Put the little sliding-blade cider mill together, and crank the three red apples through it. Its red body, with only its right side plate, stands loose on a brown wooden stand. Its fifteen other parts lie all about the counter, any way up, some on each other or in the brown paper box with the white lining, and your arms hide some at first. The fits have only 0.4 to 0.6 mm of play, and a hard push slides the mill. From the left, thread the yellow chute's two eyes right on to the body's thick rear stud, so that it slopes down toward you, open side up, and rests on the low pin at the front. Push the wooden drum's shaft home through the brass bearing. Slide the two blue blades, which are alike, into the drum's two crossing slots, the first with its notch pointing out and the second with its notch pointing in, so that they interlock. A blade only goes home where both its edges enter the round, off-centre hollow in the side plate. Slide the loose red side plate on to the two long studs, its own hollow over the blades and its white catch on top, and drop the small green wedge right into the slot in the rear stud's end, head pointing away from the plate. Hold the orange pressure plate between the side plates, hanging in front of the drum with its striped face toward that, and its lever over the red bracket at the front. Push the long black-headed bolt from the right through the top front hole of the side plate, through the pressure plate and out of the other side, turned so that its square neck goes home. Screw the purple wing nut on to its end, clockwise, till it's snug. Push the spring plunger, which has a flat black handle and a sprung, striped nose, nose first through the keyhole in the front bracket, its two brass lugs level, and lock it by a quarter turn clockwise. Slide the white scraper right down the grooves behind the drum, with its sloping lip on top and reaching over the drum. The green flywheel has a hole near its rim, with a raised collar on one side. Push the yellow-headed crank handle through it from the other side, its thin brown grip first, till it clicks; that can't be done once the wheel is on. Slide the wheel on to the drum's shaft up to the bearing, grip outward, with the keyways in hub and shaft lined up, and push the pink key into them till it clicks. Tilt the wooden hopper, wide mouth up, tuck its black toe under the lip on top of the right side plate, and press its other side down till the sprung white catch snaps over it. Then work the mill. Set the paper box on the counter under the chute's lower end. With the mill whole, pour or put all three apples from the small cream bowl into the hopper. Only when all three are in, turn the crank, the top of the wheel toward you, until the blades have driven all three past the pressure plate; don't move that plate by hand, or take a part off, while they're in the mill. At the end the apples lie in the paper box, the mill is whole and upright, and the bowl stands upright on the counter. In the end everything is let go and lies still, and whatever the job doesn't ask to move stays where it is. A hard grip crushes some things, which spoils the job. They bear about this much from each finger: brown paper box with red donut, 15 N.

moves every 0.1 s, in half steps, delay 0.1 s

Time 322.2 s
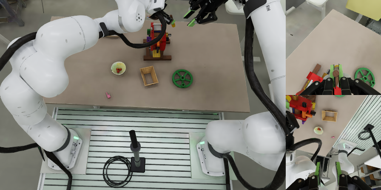C567 R539650385450586494530511405033e591633280 L538707434566573520552476418012e418643335

R502504502 L549548516489486515490
L549550516493486514490
L545550514495484514490
L544552508495484514490
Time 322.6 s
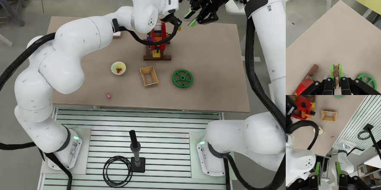C567 R539651385450586494530510405033e591634280 L546716436557579521561476425012e427650340

L528530507496490510490
L526530507498490510490
L528542503501486512490
L546560498501482516490
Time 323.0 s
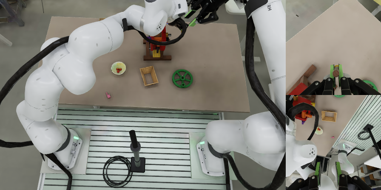C567 R539650385450587494530510405033e591633280 L552725437548584524570479432012e435656342

L536538498502488510490
L524530503504490510490
L522538499505484512490
L541560488507482514490
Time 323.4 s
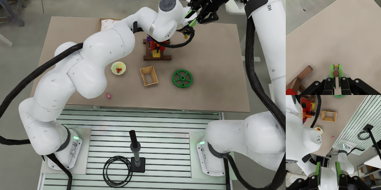C567 R539650385450587494530510405033e591633280 L558734437539587529578486439012e443664342

L536540490506490508490
L520530495506488508490
L518534493508484510490
L537554476512484509490
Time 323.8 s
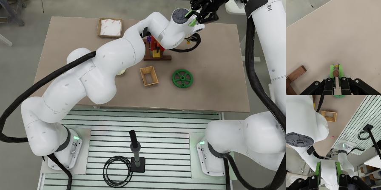C567 R539650385450587493530510405033e591633280 L564744435530589536584494447012e451672340

L531538483508492504490
L508522504506496502490
L500518508504496502490
L510534490504496504490
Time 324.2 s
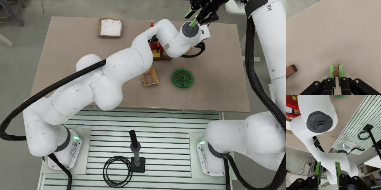C567 R539650385450587493530510405033e591633280 L568752432524587542588499452012e457679337

L515530487
L506506500
L498502506
L500510500
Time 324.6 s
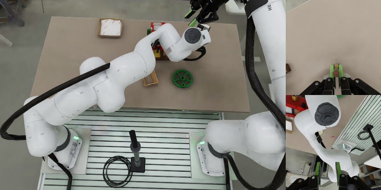C567 R539650385450587493530510405033e591633280 L570757431522587544588501453012e459682336

L504516496
L504514498
L504512500
L502510500
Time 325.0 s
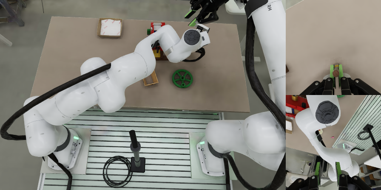C567 R539650385450587493530510405033e591633280 L570761431522587544588501453012e459683336

L504510498
L502508498
L502506498
L502506498
L502506498
L502506498
L502506498
L502506498
L502506498
L502506498
L502506498
L502506498
L502506498
L502506498
L502506498
L502506498
L502506498500500500516
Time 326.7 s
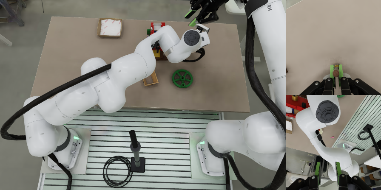C567 R539650385450587493530510405033e591633280 L570761431522587544588501453012e459683336

L500506498500500500516
L500506498500500500516
L502500498500500500507
L502494498
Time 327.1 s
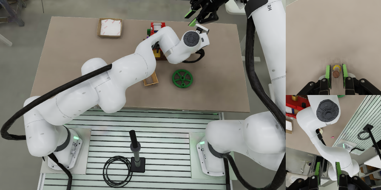C567 R539650385450587493530510405033e591633280 L570762431523587544588501453028e459684336

hold
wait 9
L498494498
L498490496
L491468484
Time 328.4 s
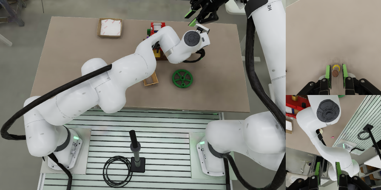C567 R539650385450587493530510405033e591633280 L570761430522587544588501453028e459683336

L485450473
L472442459
L464450456502498502500
L468466461
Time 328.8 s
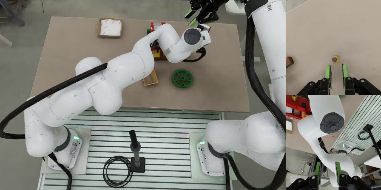C567 R539650385450587493530510405033e591633280 L567751425522587544588501453028e456674331

L466474458
L458480454502498502500
L450478448
L468486465
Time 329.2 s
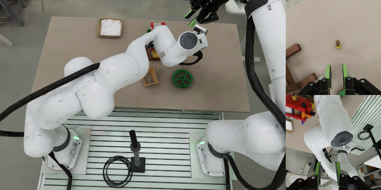C567 R539650385450587493530510405033e591633280 L560746416521587545589502455028e450662324

L467488470
L456490466
L445482446500498500500
L462486462
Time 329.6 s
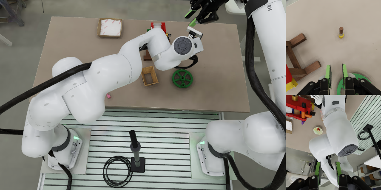C567 R539650385450587493530510405033e591633280 L552743408521587545589502455028e444654318

R502510498502498498500 L461492476
R502518498 L451494474
R504526498502500496500 L434486459
R502518498 L455486472
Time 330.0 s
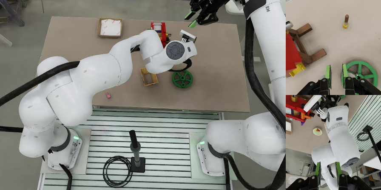C567 R540653385451587493531510405033e591634280 L543741401520587545590502456028e436647315

R504534494502500494500 L455494486
R508554494502500492500 L447496488500502500500
R510574492502500490500 L427490479
R506544496 L451486488
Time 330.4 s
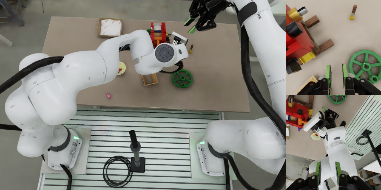C567 R541661384456589494531509405033e590634277 L532739398520587545590502455028e425641314

R506542494502500494500 L456492498
R510554494504500492500 L452496500498502500500
R510578492504500490500 L426492501
R506550494504500494500 L448488502
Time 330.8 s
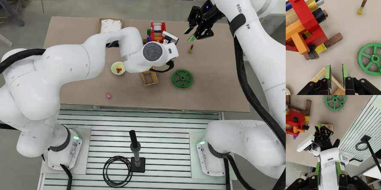C567 R543674383462592495532508406033e590635272 L519736398521588543589501455028e413637317

R506544494502500494500 L468494501
R510554494502500492500 L478500501500502500500
R512578491501500488500 L462496508
R506550496504500494500 L470494507
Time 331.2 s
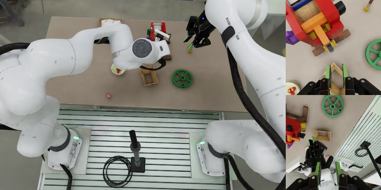C567 R544686381467594495533506406033e590637269 L512735400521588542589500455028e405635319

R506544496504500494500 L490498498
R510554494502500492500 L506502494
R512578491501498488500 L504500496
R506548496502500494500 L500498502
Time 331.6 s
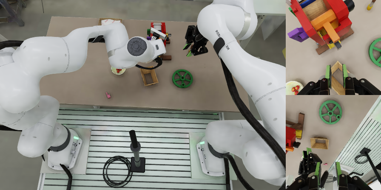C567 R546697380473596496534505406033e589638266 L511735400522588542589500454028e402635320

R508544496502500494500e487508485
R512554491502500492500e485508485
R514578491503500488500
R508550496504500494500
